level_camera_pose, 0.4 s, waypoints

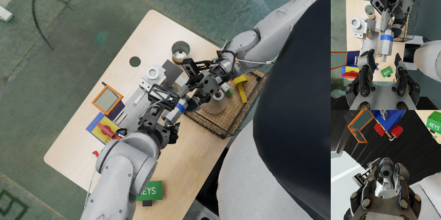R 50 775 182, -80 13 -58, 49 70 -52, 44. L 5 730 119, 32 81 50, 89 -7 -46, 51. Camera 1107, 0 98 20, 100 0 0
R512694296420513442549570448044 L501683280532581550589493454051

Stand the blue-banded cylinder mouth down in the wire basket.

R512694296420513442550569448000 L496685276551562559586467460039
